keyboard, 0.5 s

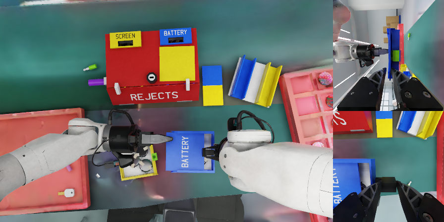R 127 722 -48, 1 100 0, 100 -1 0, 32. L -33 720 -8, 100 -1 -2, 1 100 2, 11. Camera 868, -5 99 9, 100 5 0

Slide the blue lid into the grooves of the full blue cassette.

R> x15 L> a20 x1
